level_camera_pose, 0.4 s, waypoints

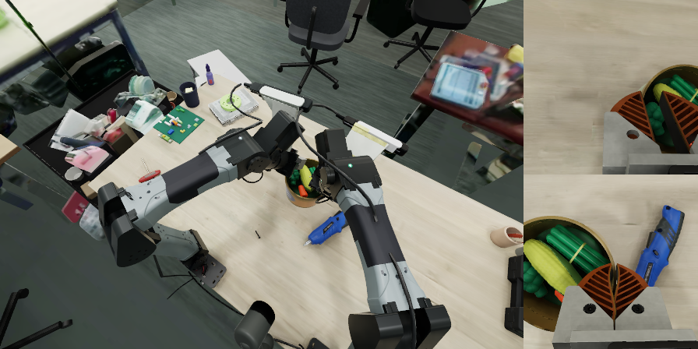R 186 616 302, 17 92 35, 82 6 -57, 4. L 79 576 379, 41 77 48, 82 -9 -56, 20. Camera 807, 0 87 49, 100 0 0
R546654326517592535582506443004 L520644345541577548582491444020

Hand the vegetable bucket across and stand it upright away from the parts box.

R572650302520592533578506437000 L480649350523587542596486477020
